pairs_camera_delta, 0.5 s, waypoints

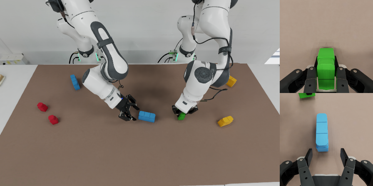R -21 119 832, 65 57 50, -25 78 -57, 66. L 235 124 850, -3 57 82, -100 0 -3, 31. Camera 791, 2 -59 -81

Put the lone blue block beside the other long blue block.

R: position x=-55 y=-67 z=-24 rotation rx=+1.9 ry=-1.0 rz=+9.1 | L: position x=+0 y=+0 z=-1 rotation rx=-1.5 ry=+0.0 rz=+0.0 grip=+35
